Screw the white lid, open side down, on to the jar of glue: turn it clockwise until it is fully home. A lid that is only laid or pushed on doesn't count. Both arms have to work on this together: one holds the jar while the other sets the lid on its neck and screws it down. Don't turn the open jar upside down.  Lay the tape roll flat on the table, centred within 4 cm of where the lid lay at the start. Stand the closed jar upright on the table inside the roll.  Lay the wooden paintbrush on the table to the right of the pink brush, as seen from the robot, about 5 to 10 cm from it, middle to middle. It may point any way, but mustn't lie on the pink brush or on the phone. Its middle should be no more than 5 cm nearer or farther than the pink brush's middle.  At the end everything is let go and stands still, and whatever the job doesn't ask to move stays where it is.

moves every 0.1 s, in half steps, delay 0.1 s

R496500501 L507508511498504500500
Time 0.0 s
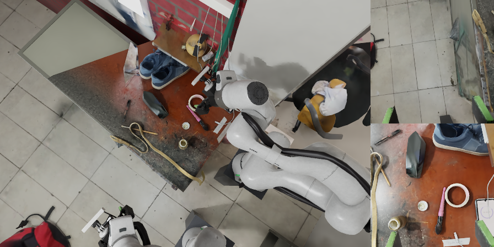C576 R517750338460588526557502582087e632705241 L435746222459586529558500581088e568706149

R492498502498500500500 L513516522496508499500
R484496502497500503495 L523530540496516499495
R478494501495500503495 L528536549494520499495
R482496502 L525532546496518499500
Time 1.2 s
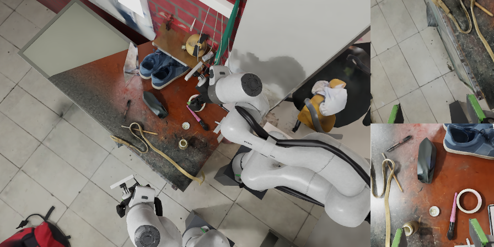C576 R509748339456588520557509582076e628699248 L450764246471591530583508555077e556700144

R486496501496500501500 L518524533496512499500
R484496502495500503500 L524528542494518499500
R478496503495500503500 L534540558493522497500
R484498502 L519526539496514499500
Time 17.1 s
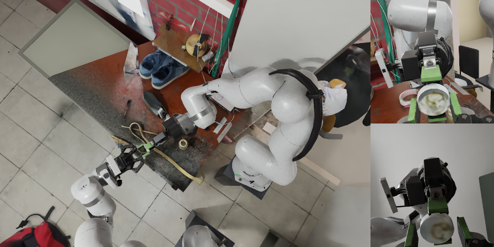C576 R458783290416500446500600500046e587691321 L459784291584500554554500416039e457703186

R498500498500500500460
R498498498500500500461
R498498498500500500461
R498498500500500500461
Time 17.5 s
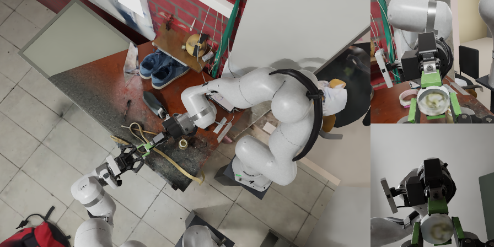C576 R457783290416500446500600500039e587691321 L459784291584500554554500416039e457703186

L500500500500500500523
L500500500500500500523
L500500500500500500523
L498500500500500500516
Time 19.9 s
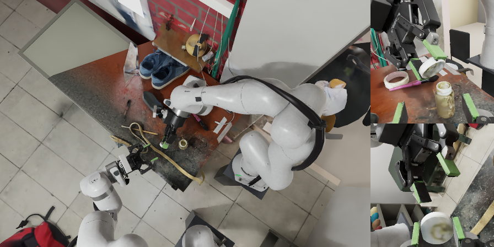C576 R477796296460556428484573566039e584682301 L467802291587511549549500413068e454706191

R524514507530478497490 L524530507497502505505
R527516508528478498490 L524528507499502504505
R527516508530478497490 L522530507499502504505e490514500
R525516509530478497490 L522532507497502505500e487516499
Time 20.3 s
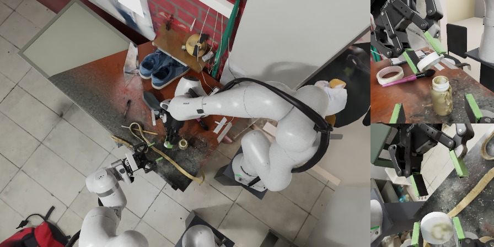C576 R482800297473572436472558577039e587681299 L472808293587514547547500412073e454708193

R525514509530478497490 L522530505
R526514506528478498490 L522526505497502503500
R525516509530478497490 L524528507497504505500
R525516509531478499490 L525530509497504505500
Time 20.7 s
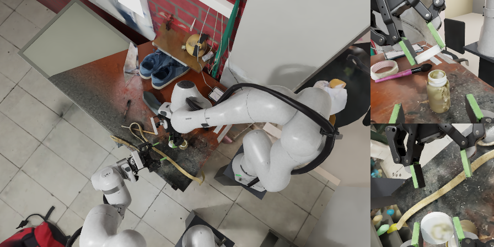C576 R487804299485585449459541581039e589681297 L477814294587518545546500411074e452710194

R525516509531478499490 L524532507499502504500
R525514509531478499490 L522532505499502504500
R525514509530478497490 L522530507499502504500e486518501
R525514509530478497490 L523530509497504505500e486520501
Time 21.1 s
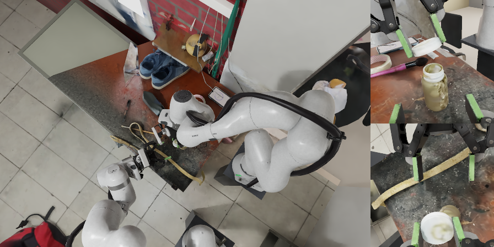C576 R492808300493594467445524580039e592680294 L482820295588521543544500410074e451712196

R523514511528480498490 L520528508
R518510508525482501490 L517522504
R514508507520486499490 L513516505
R512506506516490500490 L512514508
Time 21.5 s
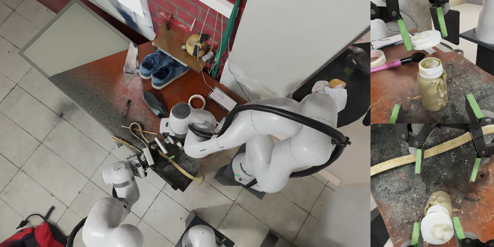C576 R496811302499599485434511574039e594680291 L486825297588523541543499410074e448716197

R510504506513492501490 L510512506500500502500
R509504504513492501490 L510510506
R509504504512492499490 L510510506e488516491
R504502501508494500490 L505506505e487518487
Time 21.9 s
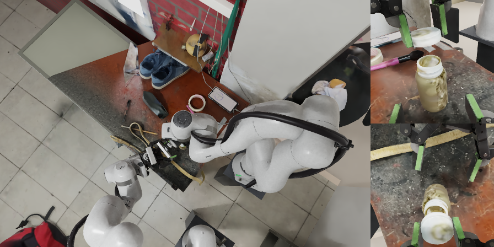C576 R498812303500600494429504570039e595680290 L488827298588524541542500409074e448717198

R503502503506496501490 L505506503
R505502505508494500490 L504504501
R505502503506496501490 L507504503
L503502503
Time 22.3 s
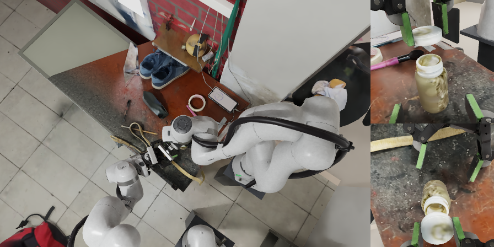C576 R499813303501600499426501567039e595680289 L489829298588524541542500409074e446719197

R498496502
hold
hold
hold
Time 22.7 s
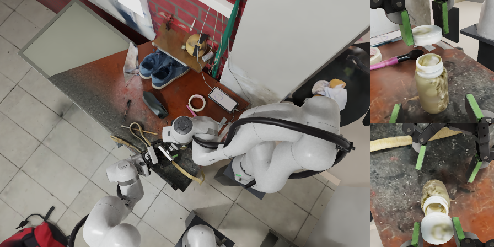C576 R499813303501600500426501567039e595680288 L490829298588524541542500409074e446720198

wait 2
R500508500 L525506513
R500514500 L544510521
R498514502 L539514520
R497510503 L528510514
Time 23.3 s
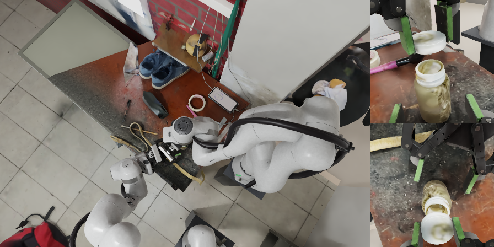C576 R499814303501600500426501567039e594680288 L495830301588524541542500409074e446721199

R496508501 L521506512e490516494
R498510500 L529508512e487522495
R498510500 L525510511
R498508498 L515506503
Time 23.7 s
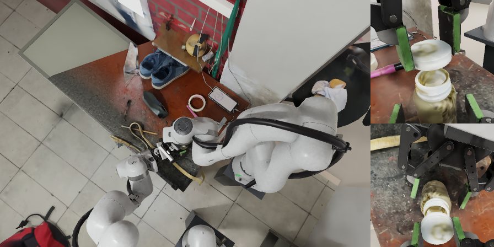C576 R499815303501600500426500567039e592679288 L500832304588524542543500410074e444724200

R496510499 L507502503
R496516499 L504502501
R496512501 Le491510488
R498510500 L500502500500500500460e491514486
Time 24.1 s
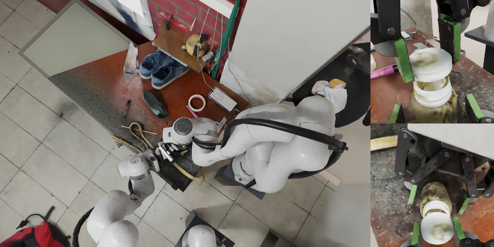C576 R499817303501600500426500567039e590679288 L502832304588524541543500410074e444725200

R498510498 L502502500500500500460
R498512498 L502502498498500500460
R498512498 L504500499498500500460
R498506500 L500500500500500500460
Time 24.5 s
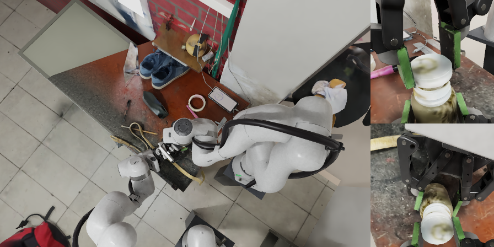C576 R499819303501600500426500567039e588679288 L502832304588524541543500410050e443726199

L500500500500500500460
L500500500500500500460
L500500500500500500460e494508491
Le494508491
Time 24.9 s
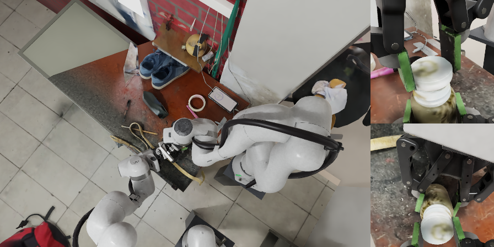C576 R499820303500600500426500567039e588679288 L502832304588524541543500410048e443726199

hold
R496500501
R496504499
R498512498
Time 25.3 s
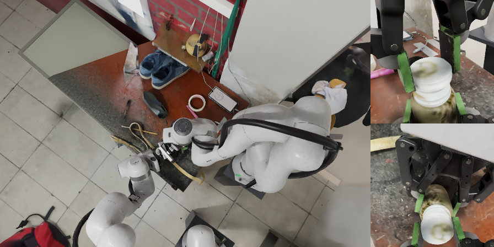C576 R499820303500600500426500567039e587679288 L502832304588524542543500410048e442727198

R498516500
R498512498500524502490
R500504498500548500490e492498494
R500506498500554500490
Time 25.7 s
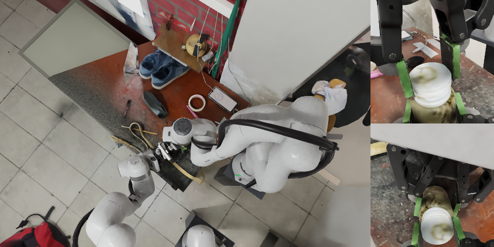C576 R499821303500600499435501576039e585679288 L502832304588524541543499410048e442727198

R500504498500554500490
R500504498502556500490
R500502498502556500490
R500502498502554500490
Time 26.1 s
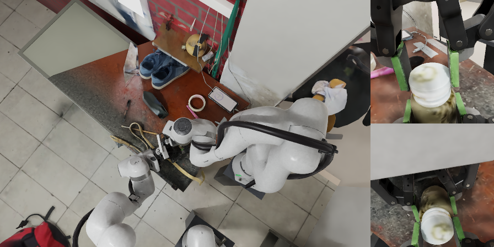C576 R499821303501600499472501596039e584678286 L502832304588524541543500410048e442727198

R500504498500554502490
R500504498500556502490
R500504498500556500490
R500504498502554500490
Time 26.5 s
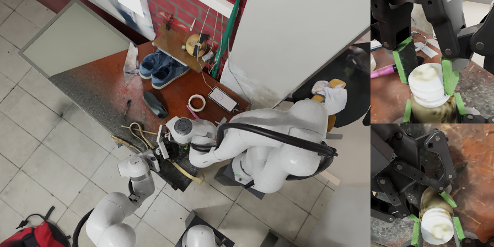C576 R499821303500600499514501599039e584678284 L502832304588524541543500410048e442727198

R500504498502554500490
R500504498502554500490
R500504498500554500490
R498504498502556500490
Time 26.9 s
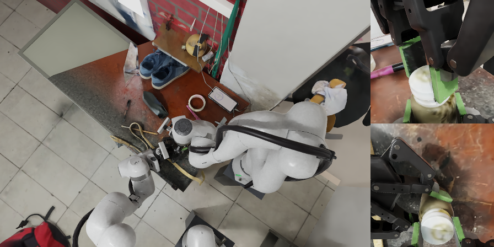C576 R499822303500600499552501585039e583678283 L502832304588524541543500410048e442727198

R496504499502556502490
R496504499502554502490
R498506498500554502490
R498502498500556500490
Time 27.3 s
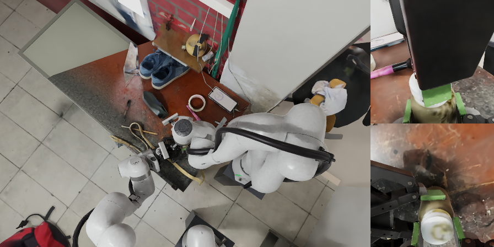C576 R499822303500600500582500557039e582678281 L502832304588524541543500410048e442727198

R498504498500556500490
R498504498502554500490
R498500498502554500490
R498498498502554500490
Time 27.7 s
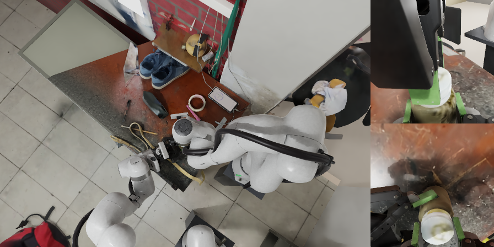C576 R499822303500600499598500518039e582678280 L502832304588524541543500410048e442727198

R500502498500554500490
R498504498500556500490
R498508498502556500490
R500508498502554500490
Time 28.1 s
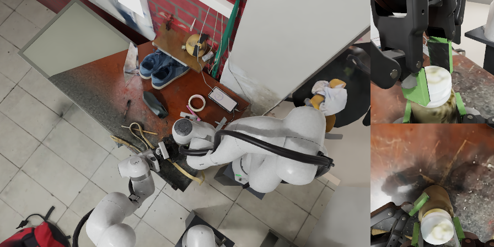C576 R499822303500600499597500476039e581678279 L502832304588524541543500410048e442727198

R500500500500500500490
R500500500500500500490
R500498502500514500490
R500498500502506500490
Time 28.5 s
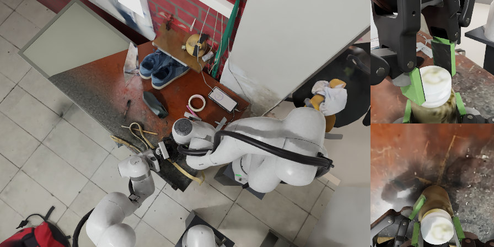C576 R499822303500600499593500463039e581678278 L502832304588524541543500410048e442727198

hold
hold
R500498500500500500519
R500498500500500500519
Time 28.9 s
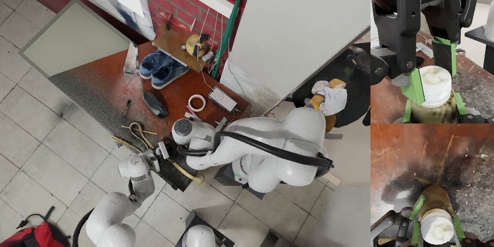C576 R499822303500600500593500462039e581678278 L502832304588524541543500410048e442727198

R500498500500500500519
R502498500500502500512
R502490502
R502482502 Le493510489
